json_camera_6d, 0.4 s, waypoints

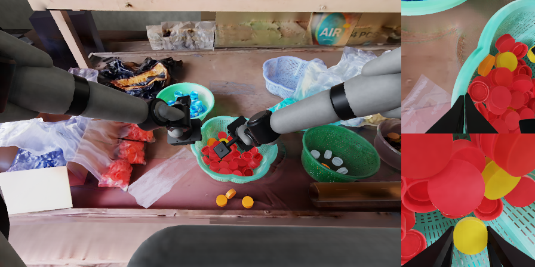R 141 19 708, 4 22 97, -60 -78 20, 33. L -20 15 650, 32 25 91, 95 -12 -30, 1. Base. Camera 564, 0 -69 -72
{"right": {"position": [0.141, 0.019, 0.708], "rotation": [-0.801, 0.590, -0.101, -0.597, -0.776, 0.202], "gripper": 0.033}, "left": {"position": [-0.020, 0.015, 0.650], "rotation": [-0.032, -0.961, 0.274, 0.946, -0.118, -0.302], "gripper": 0.001}, "base": [0.000, 0.000, 0.000]}

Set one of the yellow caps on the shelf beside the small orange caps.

{"right": {"position": [0.137, -0.029, 0.626], "rotation": [-0.798, 0.595, -0.094, -0.601, -0.777, 0.190], "gripper": 0.029}, "left": {"position": [-0.020, 0.015, 0.650], "rotation": [-0.032, -0.961, 0.273, 0.946, -0.117, -0.303], "gripper": 0.000}, "base": [0.000, 0.000, 0.000]}
